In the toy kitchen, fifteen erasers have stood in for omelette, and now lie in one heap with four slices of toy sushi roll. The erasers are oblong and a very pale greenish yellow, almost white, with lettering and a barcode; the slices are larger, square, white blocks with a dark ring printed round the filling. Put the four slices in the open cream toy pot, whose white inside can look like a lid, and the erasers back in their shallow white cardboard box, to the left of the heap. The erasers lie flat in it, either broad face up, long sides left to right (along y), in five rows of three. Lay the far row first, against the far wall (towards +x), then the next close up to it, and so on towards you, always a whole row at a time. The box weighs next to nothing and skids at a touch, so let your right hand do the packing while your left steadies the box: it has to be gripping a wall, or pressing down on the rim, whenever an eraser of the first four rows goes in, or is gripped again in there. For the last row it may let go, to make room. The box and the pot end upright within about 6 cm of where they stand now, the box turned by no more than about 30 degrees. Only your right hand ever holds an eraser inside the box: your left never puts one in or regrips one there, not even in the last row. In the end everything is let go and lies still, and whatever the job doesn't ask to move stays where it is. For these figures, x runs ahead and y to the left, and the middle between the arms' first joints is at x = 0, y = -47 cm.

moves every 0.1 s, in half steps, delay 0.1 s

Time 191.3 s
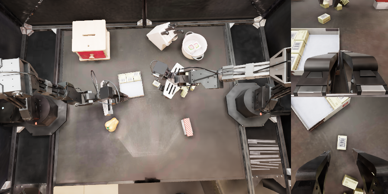C577 R518714317453587517540504591040 L481718302590542513485501599001

R508500494515512515500
R506500496512500509500
R508502500508494500500
R510504500504496498500
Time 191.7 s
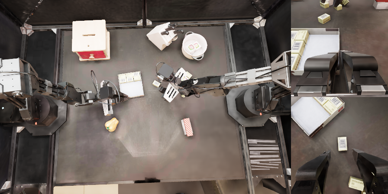C577 R518713316446579529552504586040 L481718302590542513485501599001

R508504500
R510504502
R510506500
R506502500
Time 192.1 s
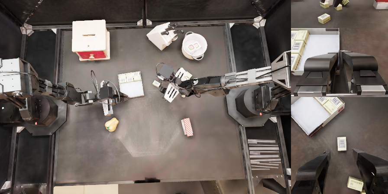C577 R518713316446579529550503586040 L481718302590542513485501599001

R504502500
hold
hold
hold
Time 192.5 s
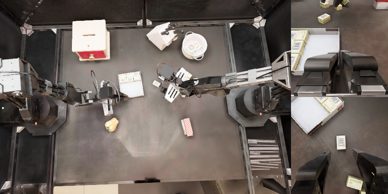C577 R519714316446579529551502586040 L481718302590542513485501599001

hold
R490504506500500500492
R479510515502502498492
R471516519
R469518523500504498500
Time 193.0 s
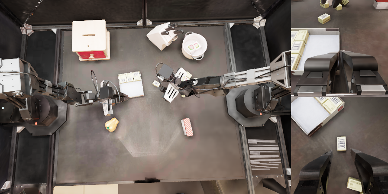C577 R517715317447579529550502586033 L481718302590542513485501599001

R477514519
R483514511500504498500
R490518506
R492514504
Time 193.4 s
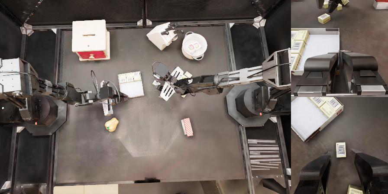C577 R515717319448580530552501585033 L481718302590542513485501599001

R492512506500500496500
R492516504
R494516504
R494516504500500496500
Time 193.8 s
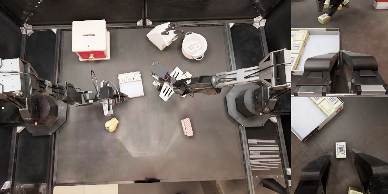C577 R515719319450581530552500585033 L481718302590542513485501599001

R494516504
R494514504
R494508504
R494506506
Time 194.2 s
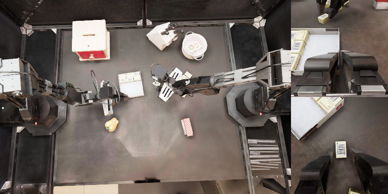C577 R515721319451582530552499586033 L481718302590542513485501599001

R492504504
R492504504
R492502504
R496502504
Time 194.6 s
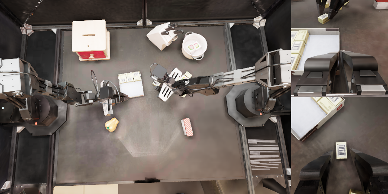C577 R514721319451582530551499586033 L481718302590542513485501599001

R498502504
hold
hold
hold
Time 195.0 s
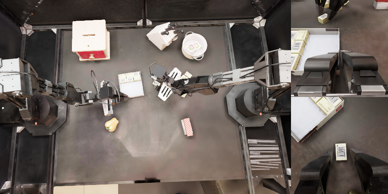C577 R514721319451582530552500585033 L481718302590542513485501599001

hold
R500500500500500500477
R502500500500500498477
R500500500500500498488
R500500500500500500492
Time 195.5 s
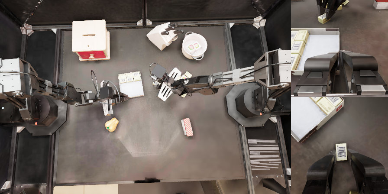C577 R514721319451582530552499586019 L481718302590542513485501599001

R500500500500500500492
R500500498500500500492
hold
hold
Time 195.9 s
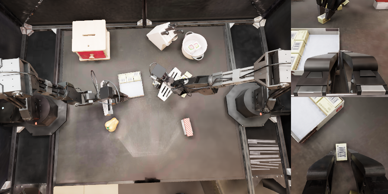C577 R514721319451582530552499585019 L481718302590542513485501599001

R500470500500500506490
R500438500501500514490
R480426493504486508490
R464436490506472496490
R443454483504466492490
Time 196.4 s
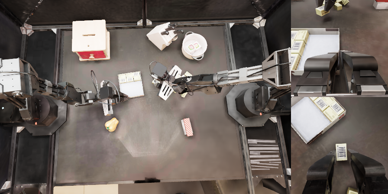C577 R512714319448580529545498589019 L481718302590542513485501599001

R429464483504468494490
R427482483504468494490
R425488481506468496490
R423490481508466500490
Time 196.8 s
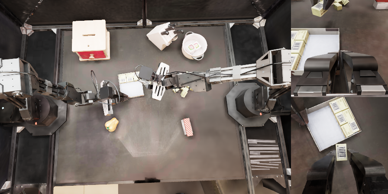C577 R501709316447582521522490597019 L481718302590542513485501599001

R423490479510464500490
R425494483510466504490
R432498489508470506490
R444496494506478508490
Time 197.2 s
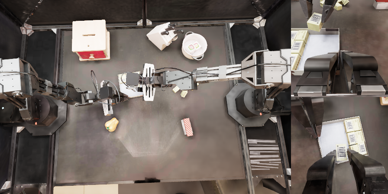C577 R489710313444582514499483599019 L481718302590542513485501599001

R454496500504486508490
R462498508502490506490
R467500511502492506490
R471498511500494506490
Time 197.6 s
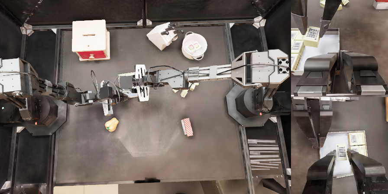C577 R482712313442581510488480597019 L481718302590542513485501599001

R476496509500496506490
R478492507500496508490
R478492505502496506490
R478494505502496506490
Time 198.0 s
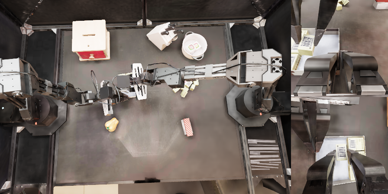C577 R479713314441580508484479597019 L481718302590542513485501599001

R480492503500498506490
R486488503
R490488502
R492486502
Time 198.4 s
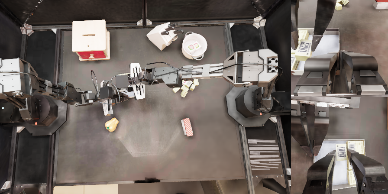C577 R477714315440580507483479596019 L481718302590542513485501599001

R492486502
R494488502
R496490502
R498492502
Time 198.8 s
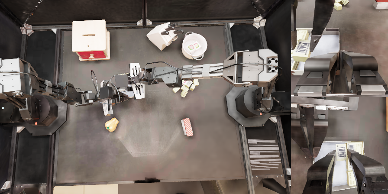C577 R476714315439579507484479596019 L481718302590542513485501599001

R498494500
R498494500
R498494500
R498494500
R500496500
R500496500
R500496500
R500496500
hold
R498502502
R494506506
R496512506498502498490
R498520504
R502530502498502494490
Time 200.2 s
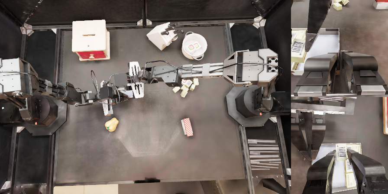C577 R475712316438578507484478596019 L481718302590542513485501599001

R504536500498502492490
R504540500498500492490
R504538498498500494490
R504536500498500494490
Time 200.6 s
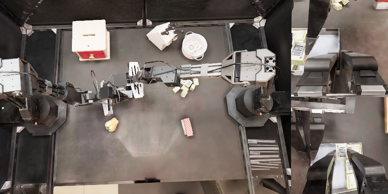C577 R475714316439579507484479596019 L481718302590542513485501599001

R504538500498500494490
R504536498498500494490
R504530500500502494490
R504524500
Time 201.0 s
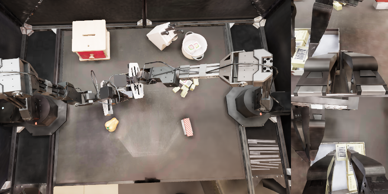C577 R475716316439579507484479597019 L481718302590542513485501599001

R504522498
R504522498
R504524496
R504518496
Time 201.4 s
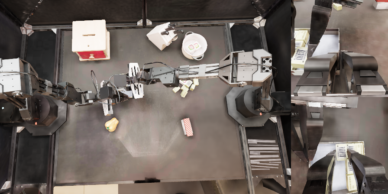C577 R475717316440580508484479596019 L481718302590542513485501599001

R502510498
R500506498
hold
hold
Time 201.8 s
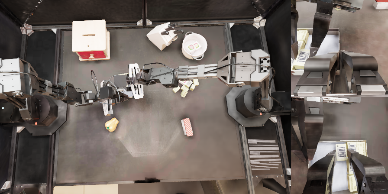C577 R476719316441581508484479597019 L481718302590542513485501599001

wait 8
R496500502
R490498504
R492498504
R496496504
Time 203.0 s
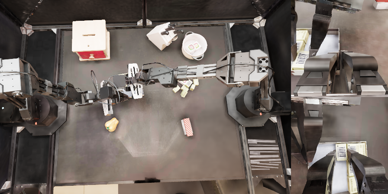C577 R475719317441581507484480597019 L481718302590542513485501599001

R498498506
R500500506
R500498504
hold
R500500504
R500500504
hold
R500500502500500502514
R500500502500500502508
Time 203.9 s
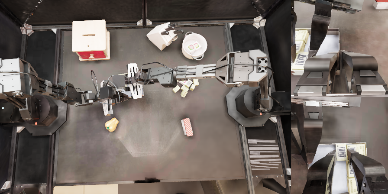C577 R474719316441581507484480597020 L481718302590542513485501599001

hold
hold
R504500502
hold
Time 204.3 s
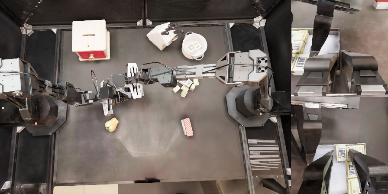C577 R474719317440580507484480597026 L481718302590542513485501599001

hold
hold
R502486500500500502500
R500470500502500506500
R512452503502500506500
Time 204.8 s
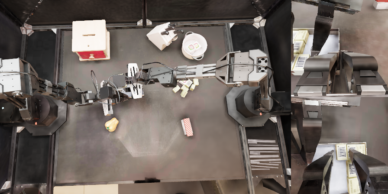C577 R474719317441580507484480597026 L481718302590542513485501599001

R524440505502502506500
R550452502500496500500
R570468501498488496500
R560480501496490494500
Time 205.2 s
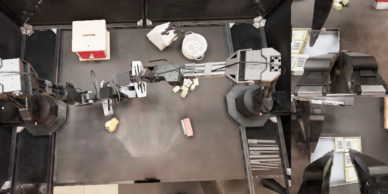C577 R480713317440580506482479596026 L481718302590542513485501599001

R564488501494490494500
R572490493494486492500
R578490493494486492500
R580494494494486492500
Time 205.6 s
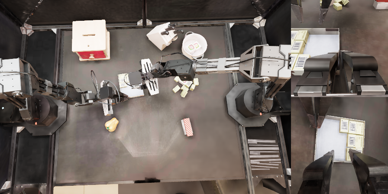C577 R492711317444583499471481594026 L481718302590542513485501599001

R582496494496484492500
R580498494496484492500
R582498494494484492500
R584500494494484492500
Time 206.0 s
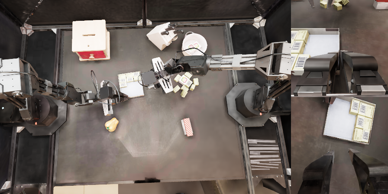C577 R506711316448585493460484590026 L481718302590542513485501599001

R582502492494486490500
R582502492496484490500
R583504490496482492500
R576504491496484492500
